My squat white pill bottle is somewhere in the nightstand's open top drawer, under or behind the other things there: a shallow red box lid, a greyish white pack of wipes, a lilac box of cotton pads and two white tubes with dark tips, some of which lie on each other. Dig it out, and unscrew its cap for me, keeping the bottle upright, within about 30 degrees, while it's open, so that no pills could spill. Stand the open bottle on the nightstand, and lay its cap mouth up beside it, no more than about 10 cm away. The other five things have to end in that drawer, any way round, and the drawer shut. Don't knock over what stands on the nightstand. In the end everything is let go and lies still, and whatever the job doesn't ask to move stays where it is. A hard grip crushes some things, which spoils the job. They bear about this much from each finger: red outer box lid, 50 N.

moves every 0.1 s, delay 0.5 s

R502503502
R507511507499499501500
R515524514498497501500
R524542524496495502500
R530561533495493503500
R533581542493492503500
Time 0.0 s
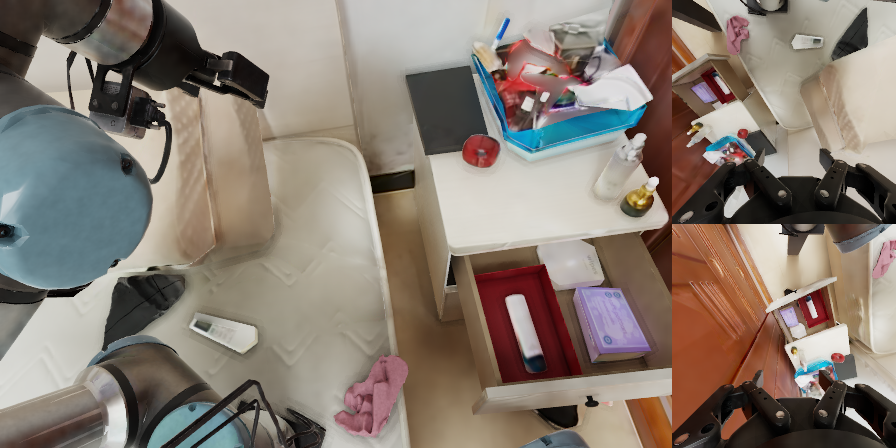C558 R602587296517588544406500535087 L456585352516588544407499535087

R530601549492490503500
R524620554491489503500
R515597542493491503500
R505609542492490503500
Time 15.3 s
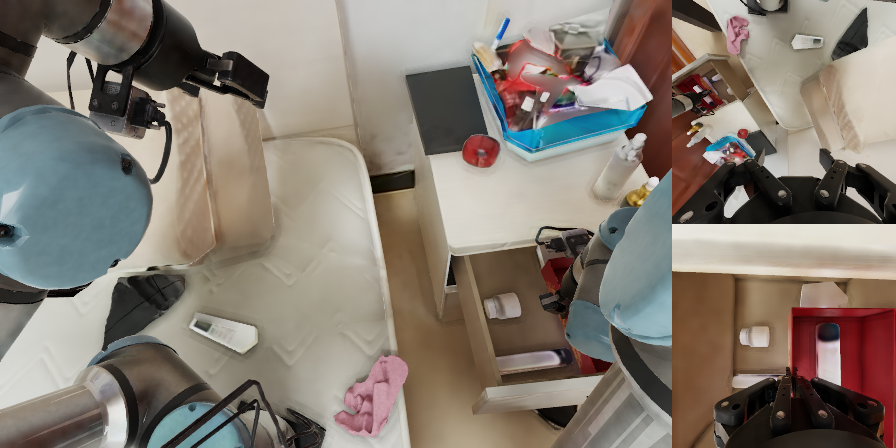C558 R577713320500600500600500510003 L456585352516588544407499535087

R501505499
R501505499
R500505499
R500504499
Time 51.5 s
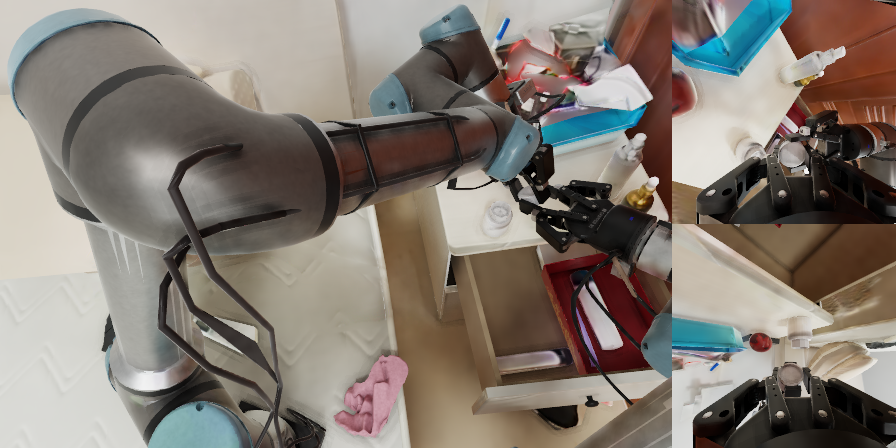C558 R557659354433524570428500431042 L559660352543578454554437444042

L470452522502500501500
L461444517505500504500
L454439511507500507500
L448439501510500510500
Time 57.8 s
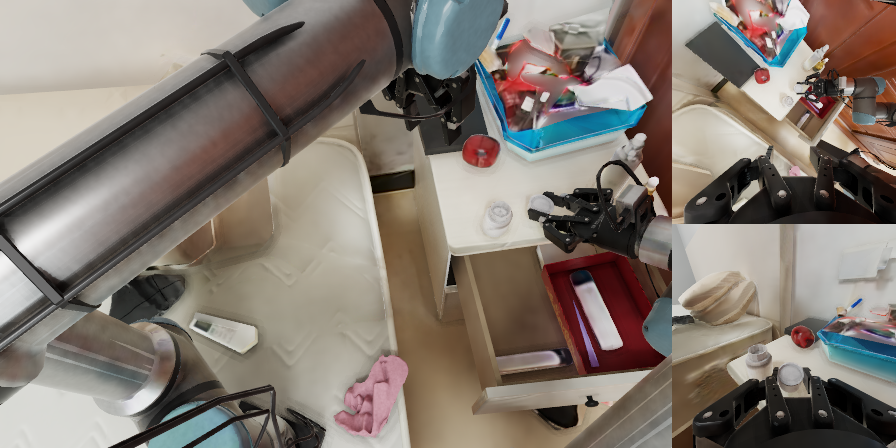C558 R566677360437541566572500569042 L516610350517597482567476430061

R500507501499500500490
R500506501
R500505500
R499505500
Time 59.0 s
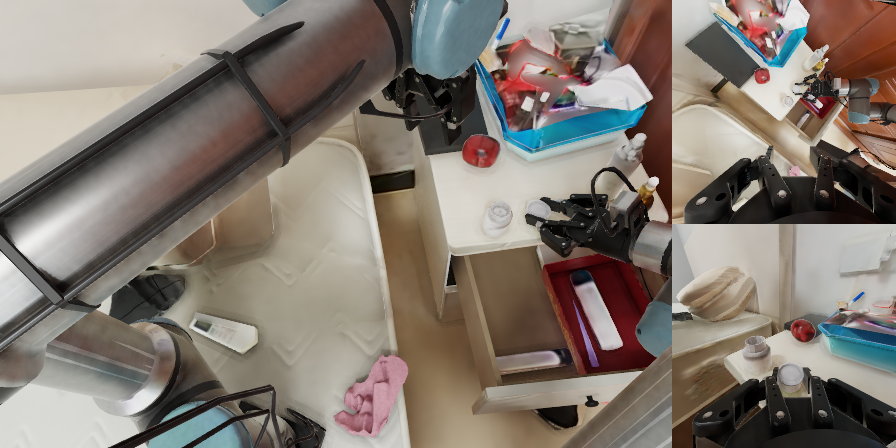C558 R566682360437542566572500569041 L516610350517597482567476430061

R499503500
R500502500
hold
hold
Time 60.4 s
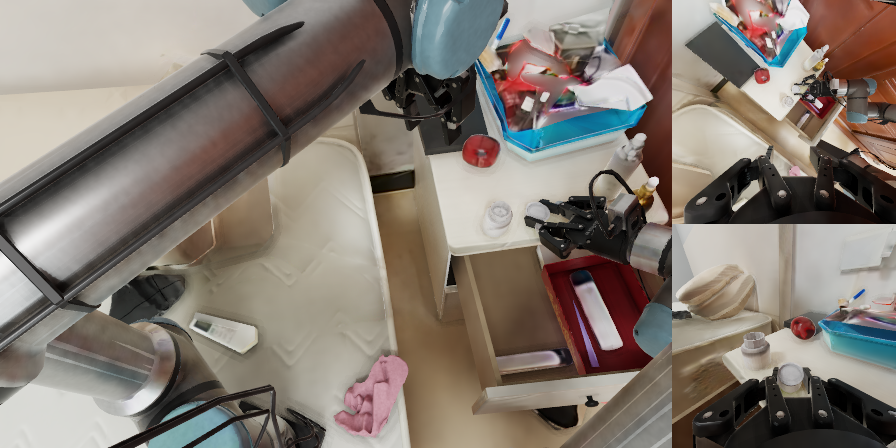C558 R566684360437542566572500569049 L516610350517597482567476430061

R528459472
R530456469
R523465476
R515476483
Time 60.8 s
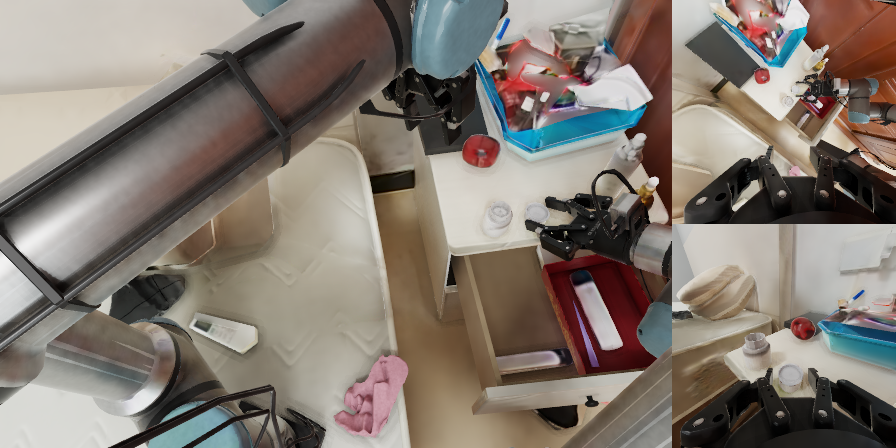C558 R567682359437542566572500569059 L516610350517597482567476430061

R508486490
R504493494
R502496497
R501498498
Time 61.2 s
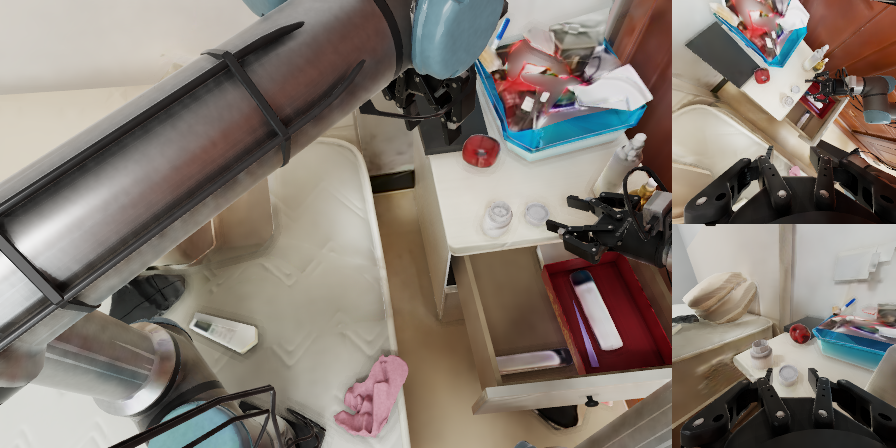C558 R574672352437542565572500569060 L516610350517597482567476430061

hold
hold
hold
hold
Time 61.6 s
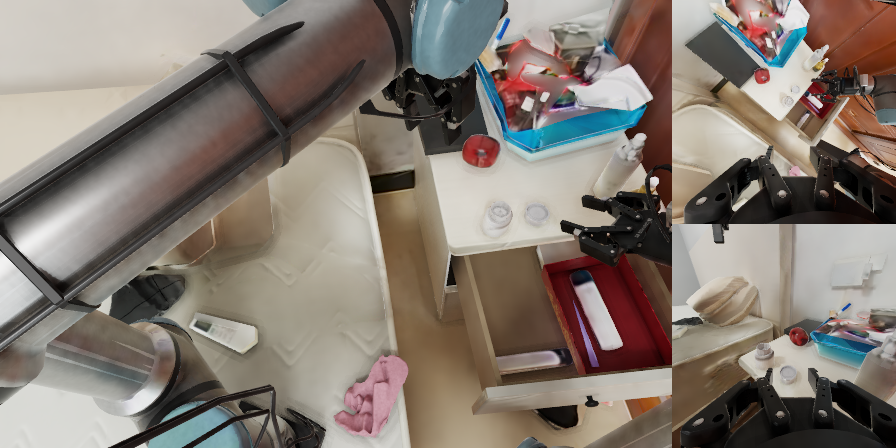C558 R576669350437542566572500569060 L516610350517597482567476430061

hold
R503502496499500499500
R510506484495502495500
R522513464490505491500
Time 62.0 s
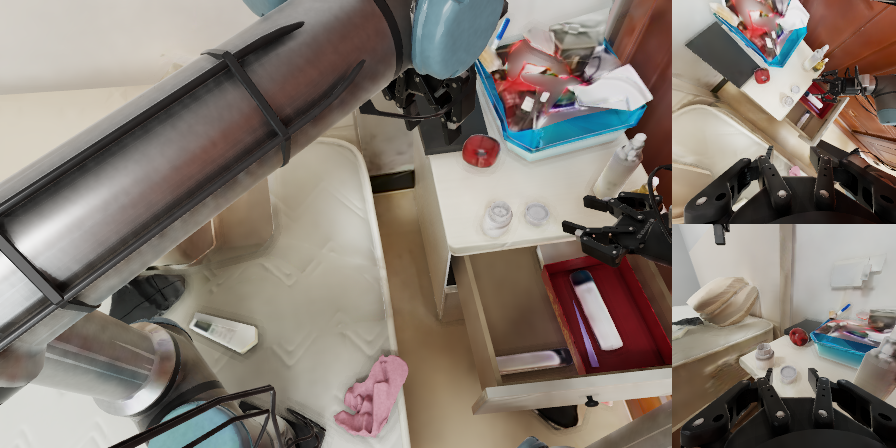C558 R576669349437542566572500569060 L516610350517597482567476430061

R534521439484509485500
R544529414478513481500
R550536391472516477500
R539530410477513482500
R538533397474515481500
R535536387471517481500
R532538373467520480500
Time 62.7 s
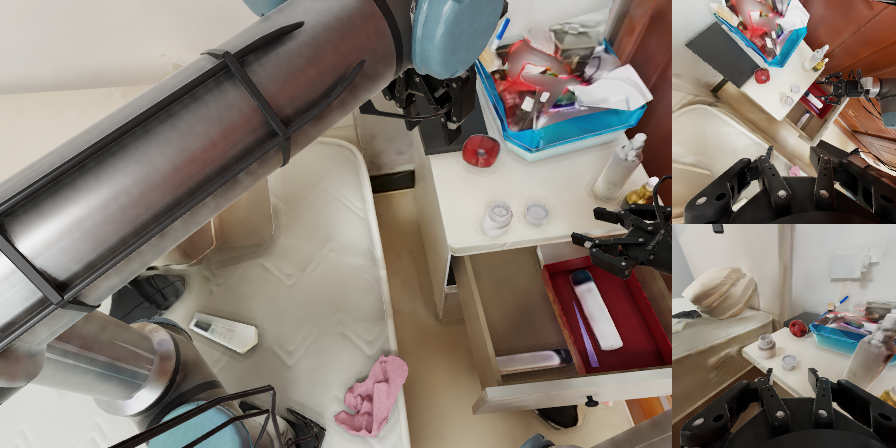C558 R582672339445553564575500566060 L516610350517597482567476430061

R524530397473517484500
R518529396472517486500
R512526402474517488500
R507524409475516489500
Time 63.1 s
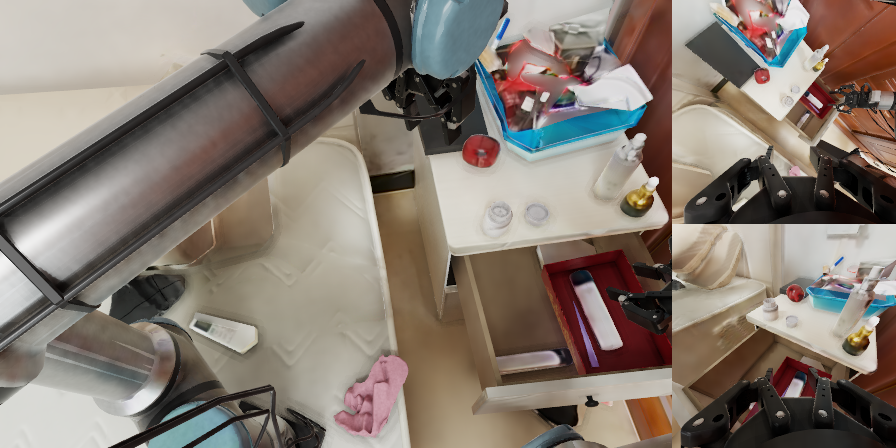C558 R592680315463574556583500556060 L516610350517597482567476430061

R504519426480513492500
R501513450486509494500
R500507470492505497500
R500504485496503498500
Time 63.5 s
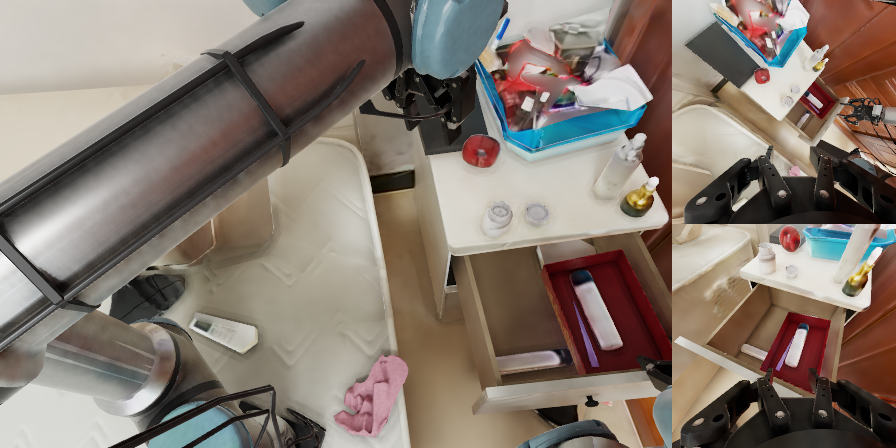C558 R598688288481590540590500543060 L516610350517597482567476430061

R500502493
R500501497
hold
hold
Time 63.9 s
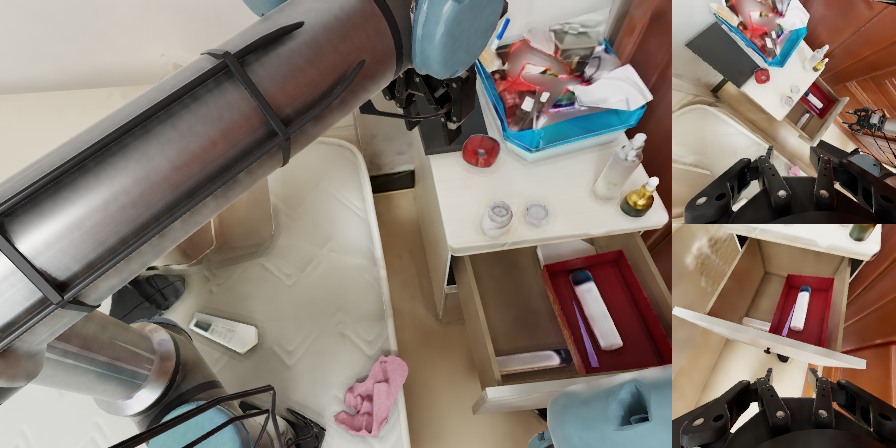C558 R598692271491596526594500533060 L516610350517597482567476430061

hold
R500503505
R499507509
R499511514
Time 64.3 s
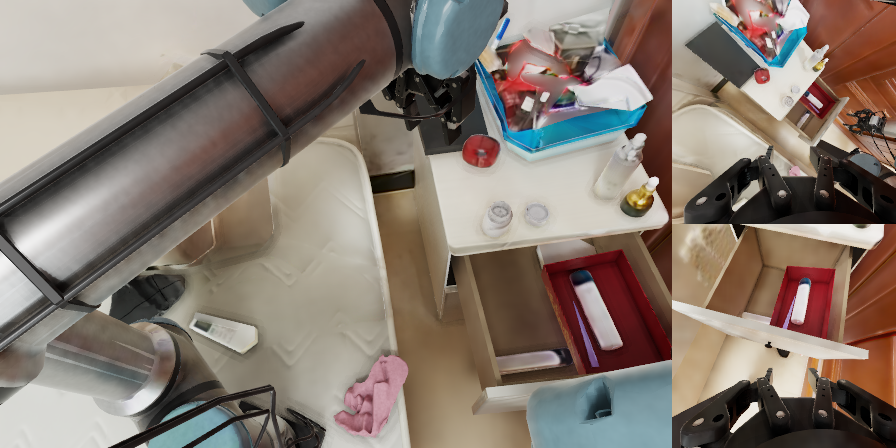C558 R598693270492597525595499532060 L516610350517597482567476430061

R498514517
R498512516
R498510518
R498508520501500501500
R498507522502500501500
R497507523503501501500
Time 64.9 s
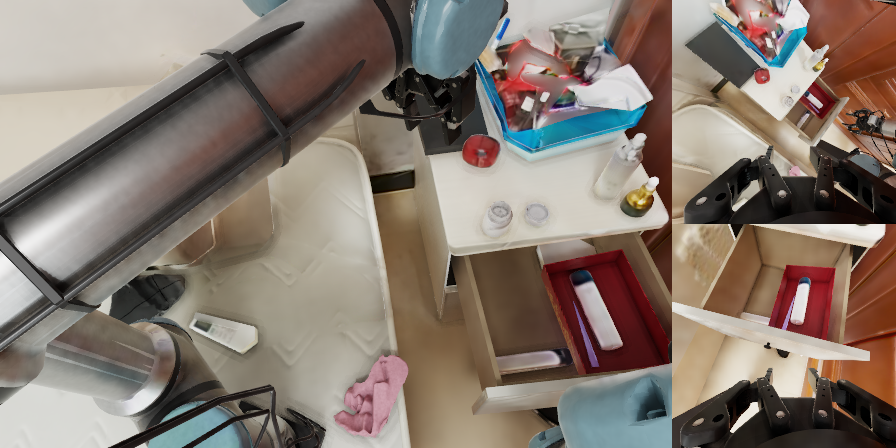C558 R598695272492597525595499532060 L516610350517597482567476430061

R497507524503501501500
R497507525503501501500
R497507525503501501500
R498505520
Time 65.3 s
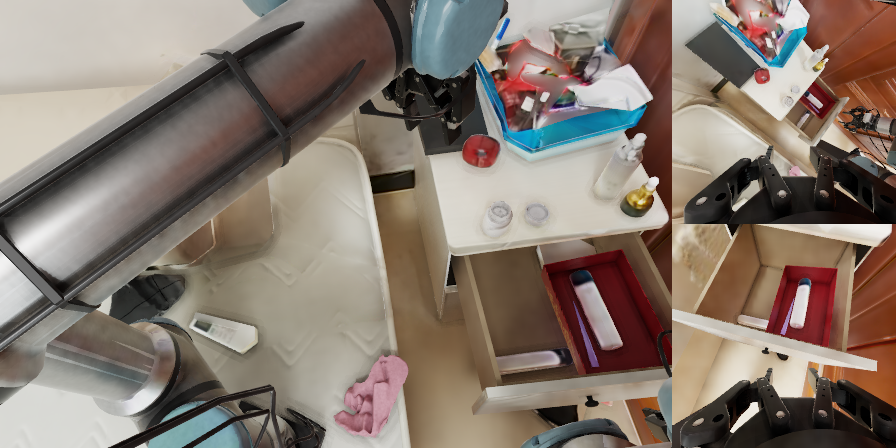C558 R597697276492596525595500532060 L516610350517597482567476430061

R497504520503500501500
R497503521504501501500
R496502523504501501500
R496502524505501501500
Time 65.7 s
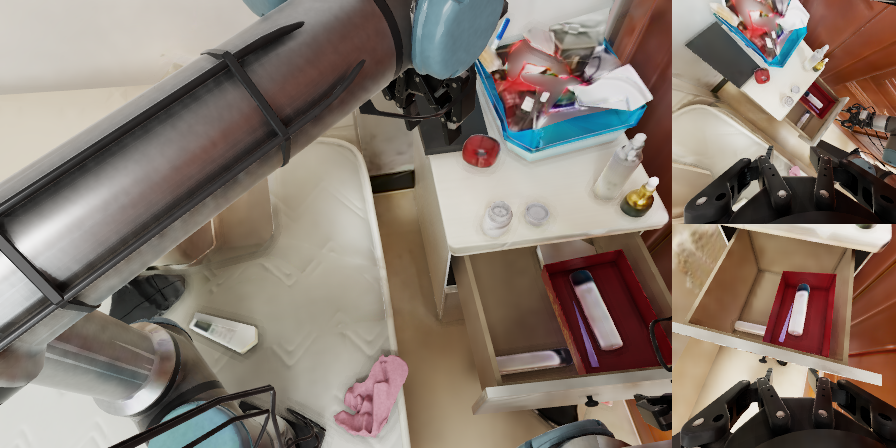C558 R597699281492596527595500531060 L516610350517597482567476430061

R496501525505501501500
R496501526505501501500
R496501526505501501500
R496501522504501501500
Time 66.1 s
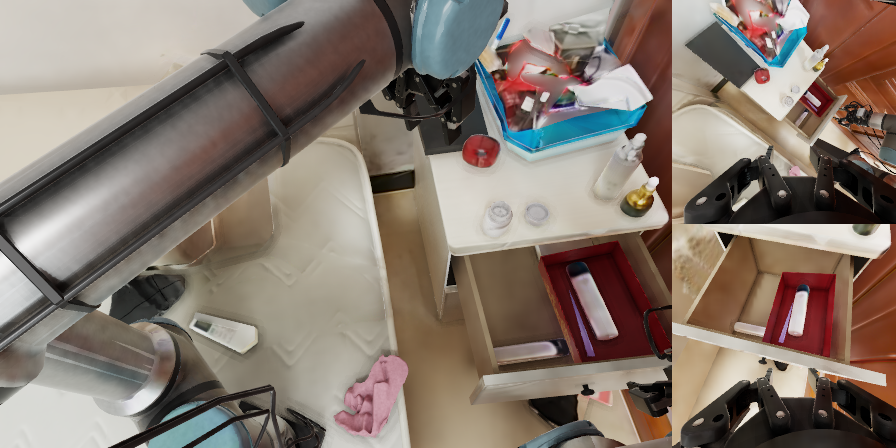C558 R596700286491595530595499530060 L516610350517597482567476430061

R496501522504501501500
R496501522504501502500
R496501523504501502500
R496501525504501502500
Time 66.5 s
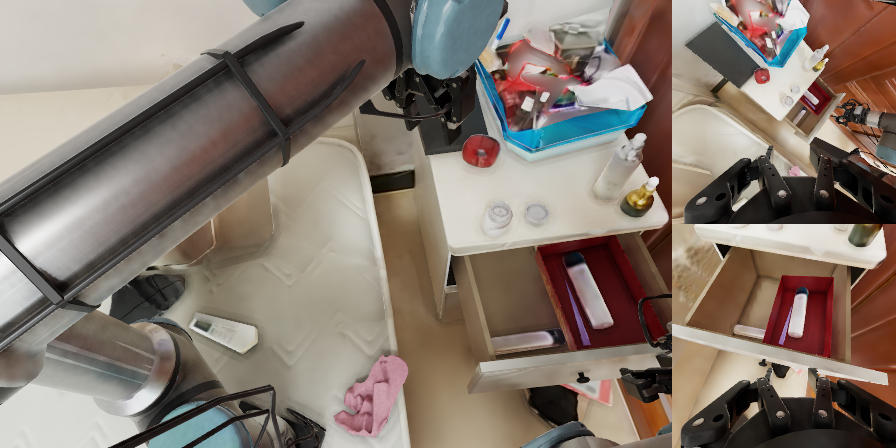C558 R595700292491594534596499529060 L516610350517597482567476430061

R495502525504501501500
R495502526504502501500
R495502526505502501500
R496501522504501501500
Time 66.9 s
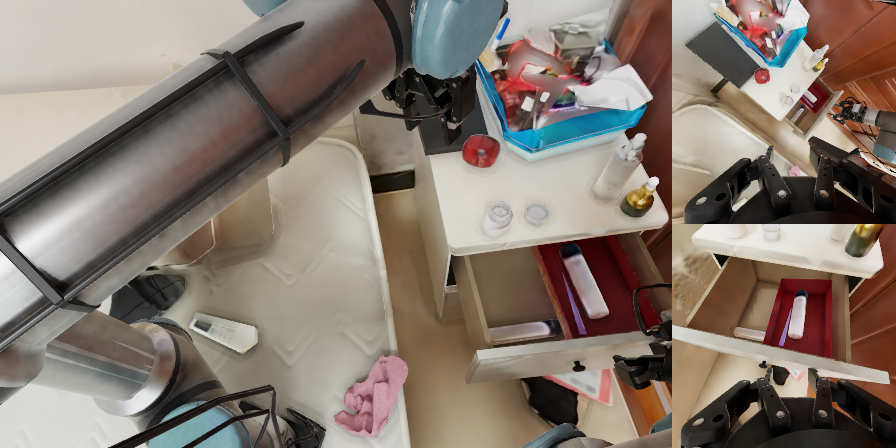C558 R595700298490592537596499528060 L516610350517597482567476430061

R496501522504501501500
R496501522504501501500
R496501523504501501500
R496502525505501502500
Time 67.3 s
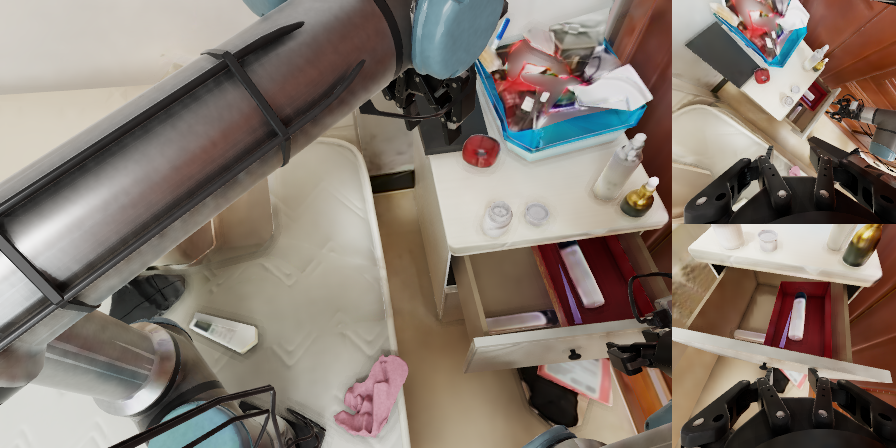C558 R594701303490591540597499526060 L516610350517597482567476430061

R495502526505501502500
R495502526505501502500
R495502526505501502500
R496501522504501501500
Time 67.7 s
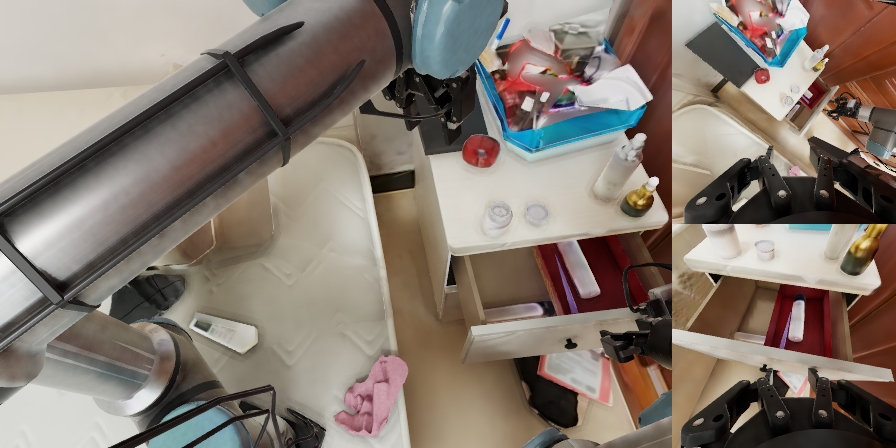C558 R593701308490590543597498525060 L516610350517597482567476430061

R496501522504501501500
R496501522504501501500
R496501523504501501500
R495501524504501501500
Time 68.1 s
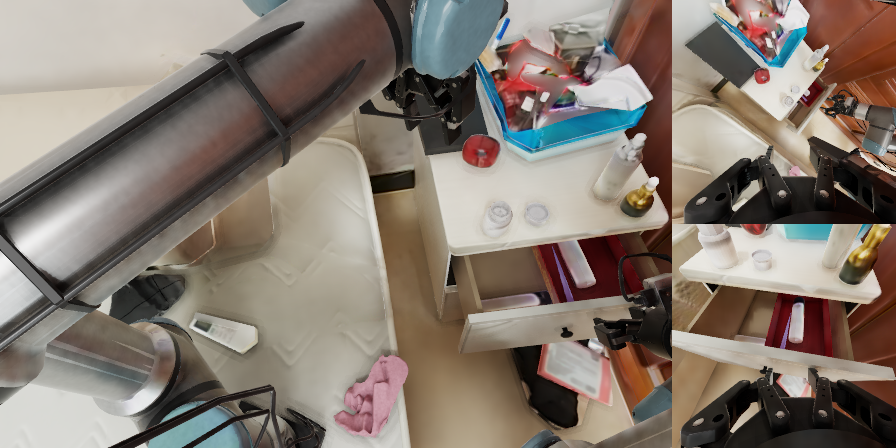C558 R592701314490588547597499524060 L516610350517597482567476430061

R495502525504501501500
R495502526504501501500
R495502526505502502500
R496501522504501501500
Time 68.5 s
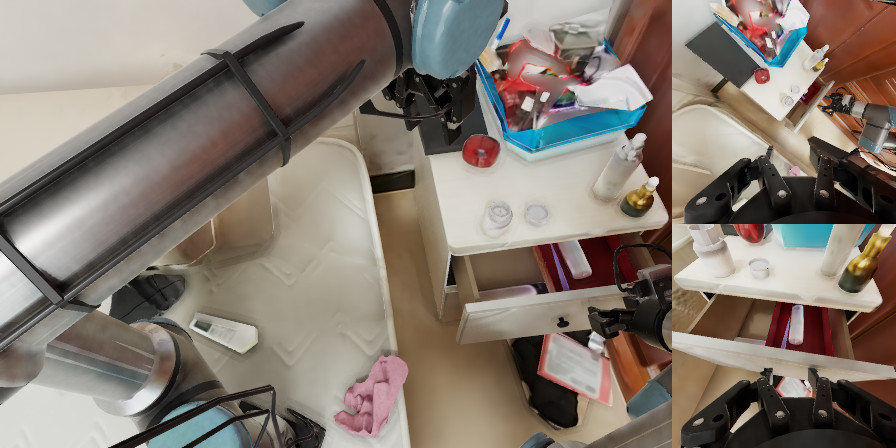C558 R592702319490586550597499523060 L516610350517597482567476430061

R495501522504501501500
R495501522504501501500
R495502523504501501500
R495502524504501502500
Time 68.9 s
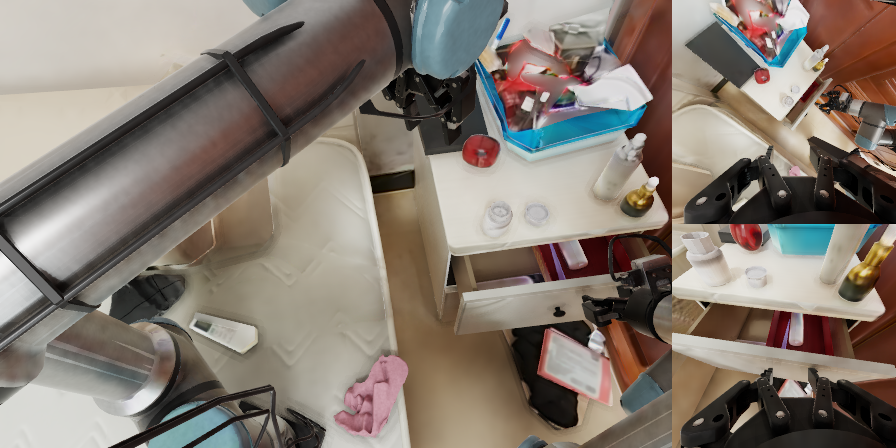C558 R591702325490584553598499521060 L516610350517597482567476430061

R495502525505501502500
R495502525505501502500
R495502525505501501500
R495502522504501501500
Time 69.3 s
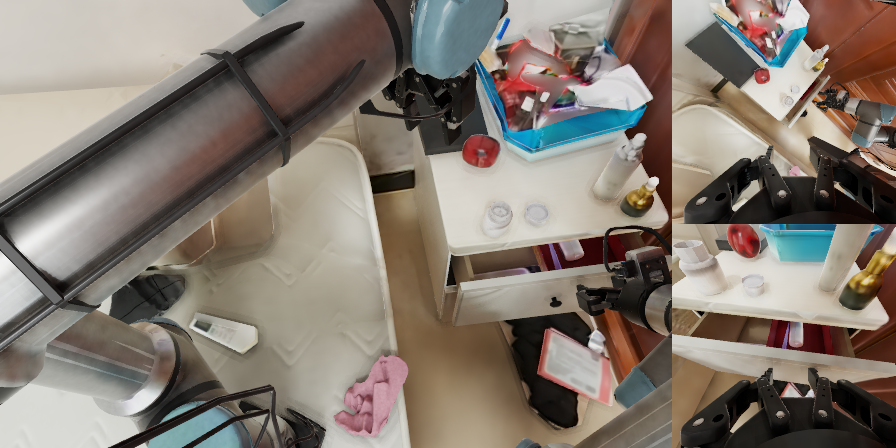C558 R590702330490583555598499520060 L516610350517597482567476430061

R496501520503501501500
R496501519503501501500
R496501517503501501500
R496501516503501501500
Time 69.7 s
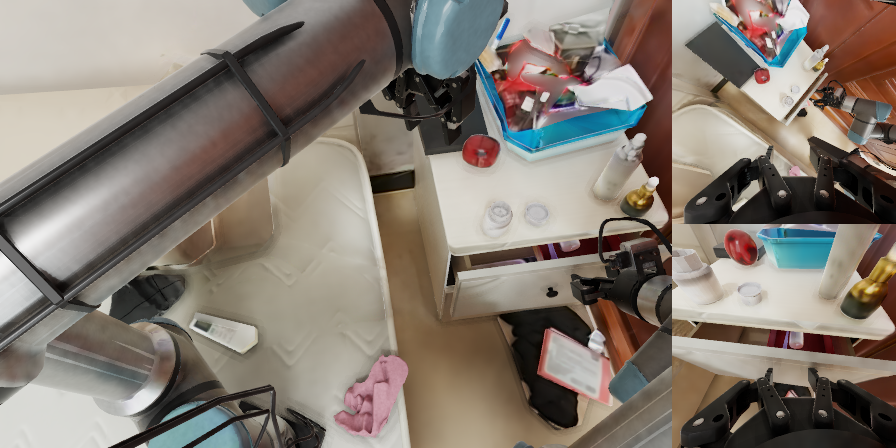C558 R589702335490580559598499519060 L516610350517597482567476430061

R496502515
R496502514
R497502513502500501500
R497501512
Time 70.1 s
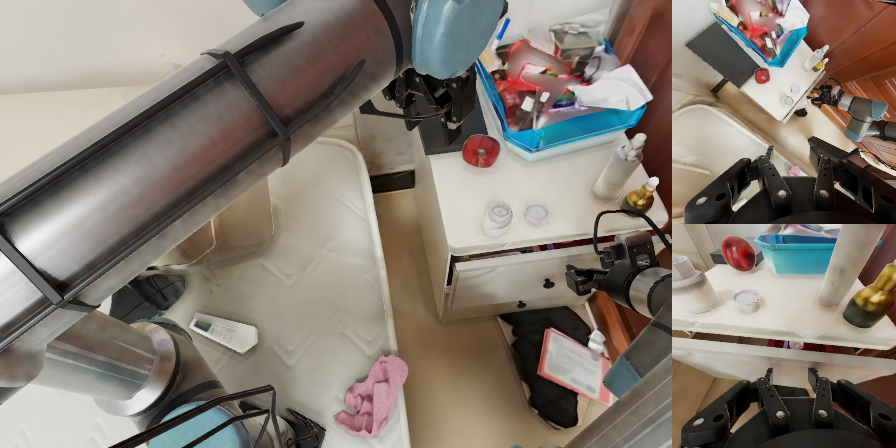C558 R588703340490579561598499517060 L516610350517597482567476430061

R498501511502500501500
R498501510
R498501509
R497501508502500500500
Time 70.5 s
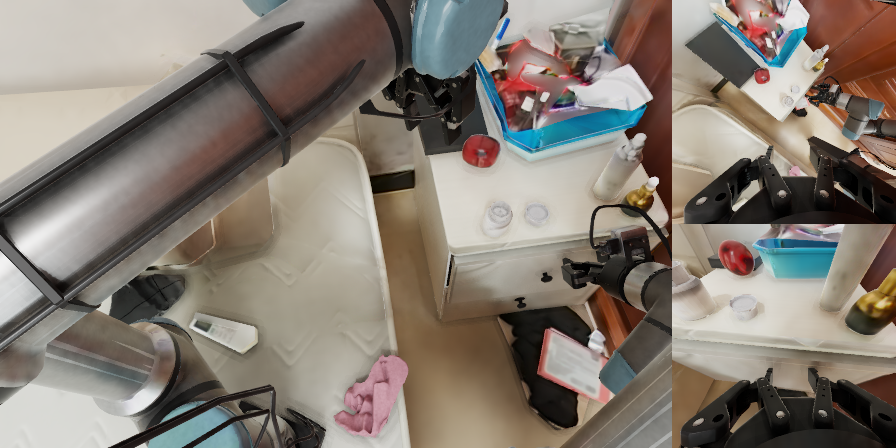C558 R588703343490577563599499517060 L516610350517597482567476430061

R497501507
R498501507
R498501506
R498501506501500501500
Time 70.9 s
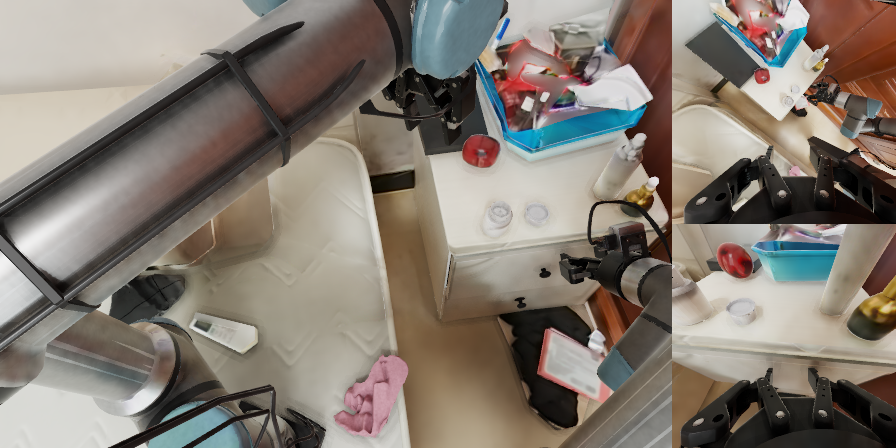C558 R588703345490576564599500516060 L516610350517597482567476430061

R498501505
R498501505
R498501505
R498501505
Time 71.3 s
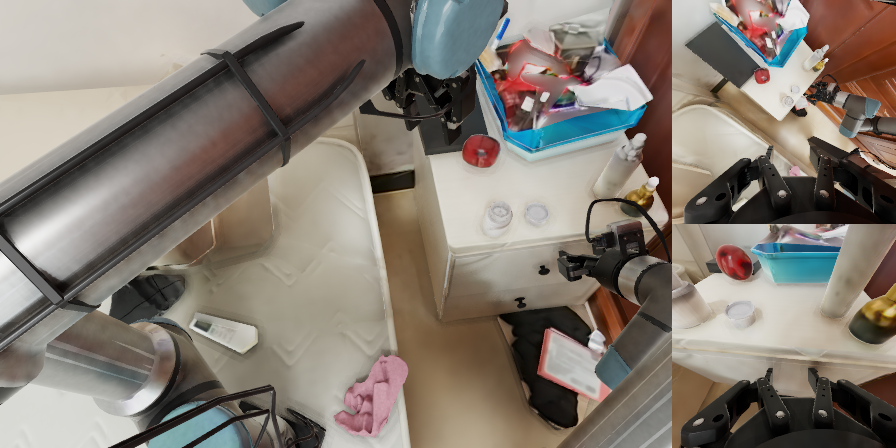C558 R587703347490576565599499516060 L516610350517597482567476430061

R498501505501500500500
R498501505
R498501505
R498501505
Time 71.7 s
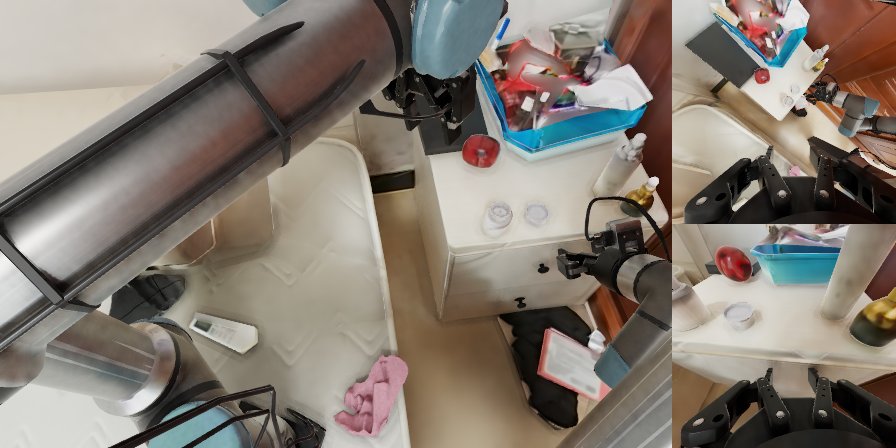C558 R587703348490575565599500516060 L516610350517597482567476430061

R498501504
R499501503
R499501503
R499500503
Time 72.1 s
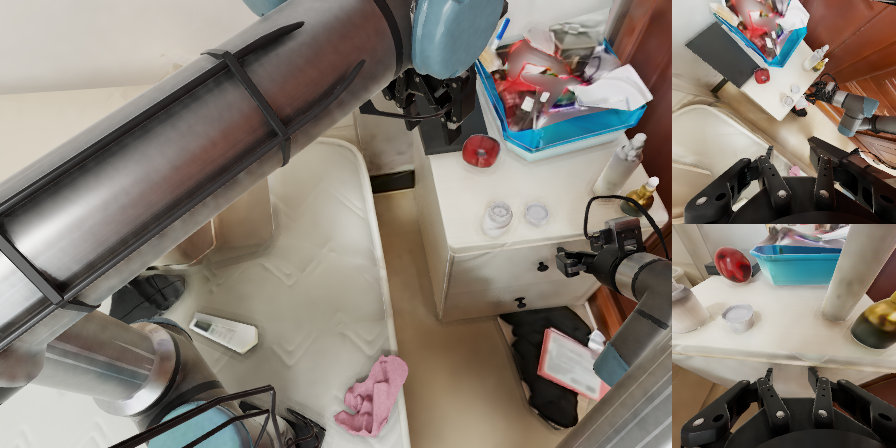C558 R587703349490575565599500515060 L516610350517597482567476430061

R499500503
R499500503
R499500503
R499500503
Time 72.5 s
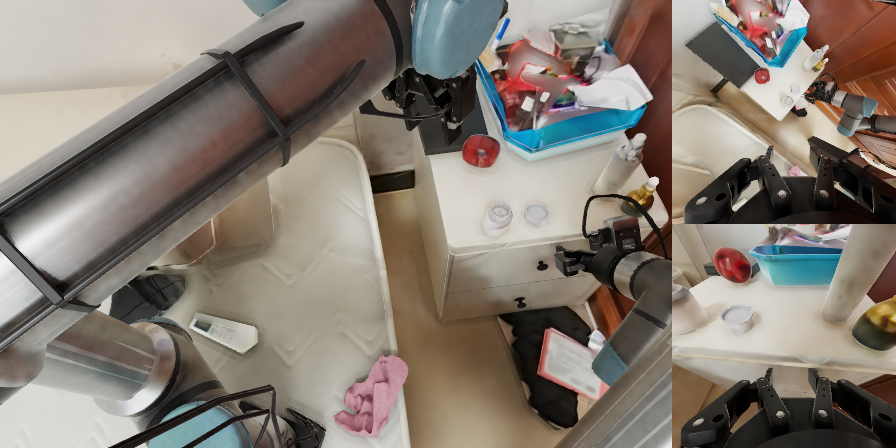C558 R587703349490575565599500515060 L516610350517597482567476430061

R500493493
R500486483
R502475467
R503466452
R504460443
R504456438
R502466452
R501476467
R499487481
R499494491
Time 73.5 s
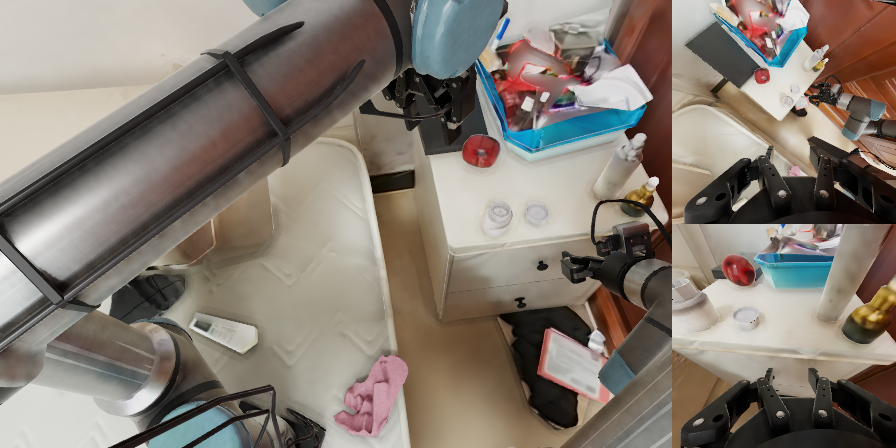C558 R588697341490575566599500515060 L516610350517597482567476430061

R499497496
R499499499
hold
hold
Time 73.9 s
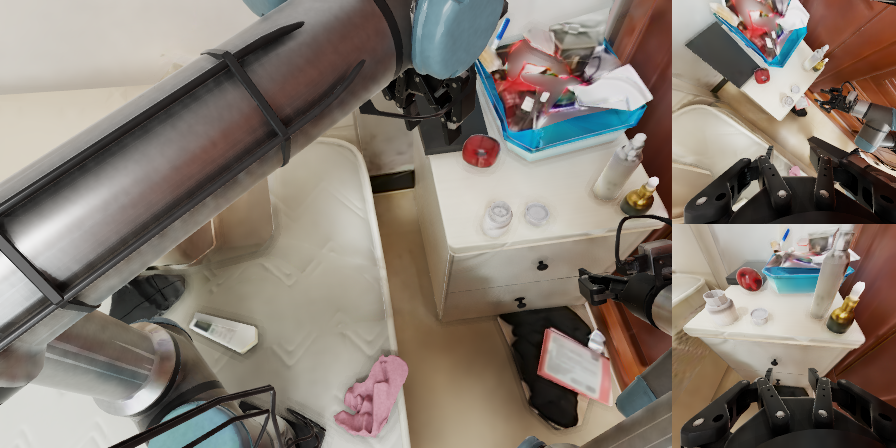C558 R588689330490575566599500515060 L516610350517597482567476430061

hold
hold
hold
hold
